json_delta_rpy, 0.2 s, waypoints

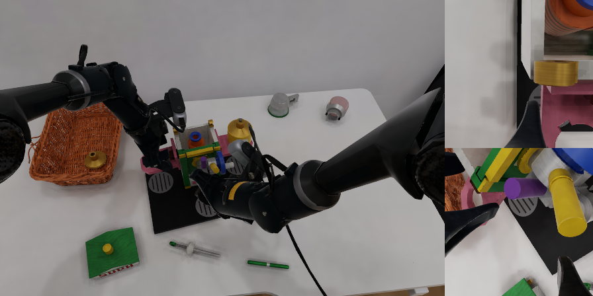R 312 -7 143, 51 44 -74, -36 -67 -65, 20. L 439 78 124, 5 -28 -96, -99 -15 -1, 66. Camera 8 -5 695, 60 -7 -80, -11 -99 0

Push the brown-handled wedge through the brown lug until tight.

{"right": {"position": {"x": -0.1, "y": 0.2, "z": 0.0}, "rotation": {"roll": -0.3, "pitch": -0.1, "yaw": 0.5}, "grip": 0.18}, "left": {"position": {"x": -3.6, "y": 7.9, "z": 14.8}, "rotation": {"roll": 1.4, "pitch": 0.4, "yaw": 0.2}}}
